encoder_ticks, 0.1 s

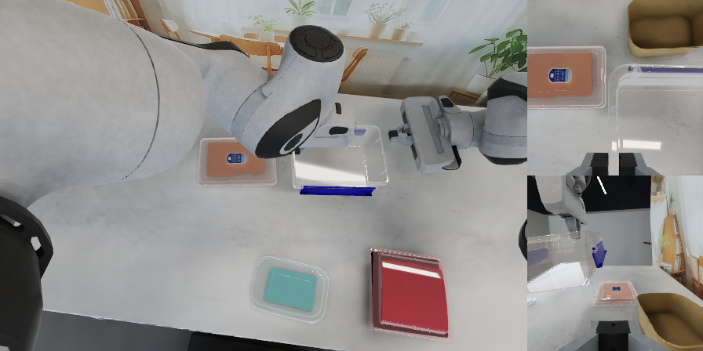R joints -36 67 27 -68 44 84 -83, 658 -235 123, -17 98 -13, 99 17 -2, 0. L joints 9 12 -33 -126 17 140 -1, 522 -3 208, 11 3 -99, 18 -98 -1, 7. Camera 137 2 768, 49 7 -87, 16 -99 1
1642,2814,2354,1278,2546,3007,1098,0,2145,2187,1672,618,2236,3641,2036,7

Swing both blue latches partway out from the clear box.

1655,2825,2370,1289,2563,3004,1101,0,2128,2206,1678,628,2282,3667,1990,0
